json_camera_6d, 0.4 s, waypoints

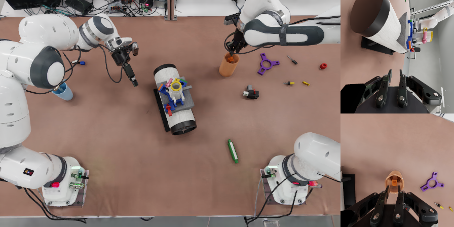R 331 -314 1038, 1 35 94, 93 -34 12, 27. L -173 -147 996, 48 87 9, 20 -1 -98, 25. Camera 1038, 0 -35 -94
{"right": {"position": [0.331, -0.314, 1.038], "rotation": [-0.361, -0.872, 0.329, 0.932, -0.342, 0.116], "gripper": 0.027}, "left": {"position": [-0.173, -0.147, 0.996], "rotation": [0.857, -0.484, 0.175, 0.197, -0.006, -0.980], "gripper": 0.025}}

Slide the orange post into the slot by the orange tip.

{"right": {"position": [0.328, -0.299, 1.082], "rotation": [-0.361, -0.872, 0.331, 0.933, -0.338, 0.126], "gripper": 0.027}, "left": {"position": [-0.173, -0.147, 0.996], "rotation": [0.857, -0.484, 0.175, 0.196, -0.006, -0.980], "gripper": 0.025}}
